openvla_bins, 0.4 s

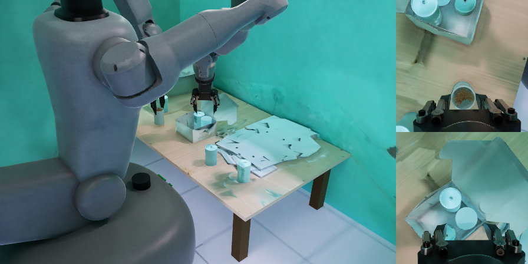R 28 -72 1426, 3 64 77, 100 3 -6, 61. L -157 -88 1524, 7 89 46, -56 42 -72, 41. Camera 755, -1 -86 -50

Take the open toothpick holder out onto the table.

128 128 128 128 128 128 159 128 133 131 128 128 128 0
